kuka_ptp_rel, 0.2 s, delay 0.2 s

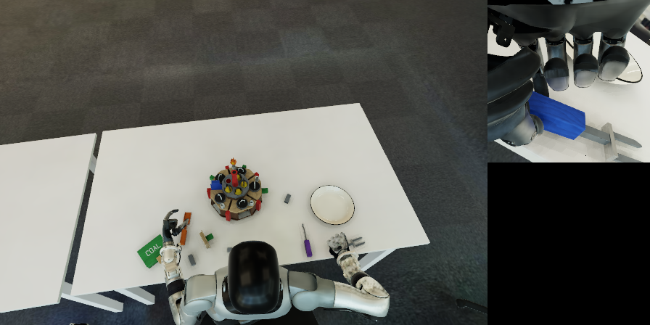R joints 37 -87 20 -10 -47 14 -15, 182 -339 17, 7 -35 -93, -95 -29 4, 17, tips -11 -81 134, -12 -111 133, 2 -82 86, 16 -84 82, 28 -86 76. L joints 17 19 20 -4 -14 2 -10, 297 258 116, 71 -69 15, 70 71 -5, 49, tips 13 66 138, 10 129 135, 17 82 84, 30 83 78, 44 87 71. Camera -136 10 1121, 56 0 -83, -2 -100 -2

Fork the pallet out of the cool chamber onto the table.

R: PTP_REL {A1 -0.47, A2 -2.83, A3 0.10, A4 5.76, A5 -2.90, A6 -7.50, A7 -8.01}
R: GRIP(0.0)
L: GRIP(47.6)
